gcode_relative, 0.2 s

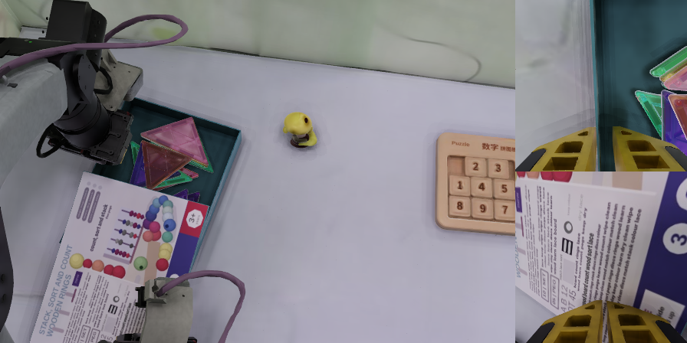R 116 153 24, 33 50 -80, 13 -86 -49, 2. L 363 234 30, 8 -3 -100, -21 -98 1, 10. Camera 56 -2 817, 35 4 -94, 11 -99 0

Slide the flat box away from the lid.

T1 G91 G1 X0.0 Y-0.1 Z-6.3
T2 G91 G1 X0.0 Y0.0 Z0.0 A0.0 B0.0 C0.0 S0.0
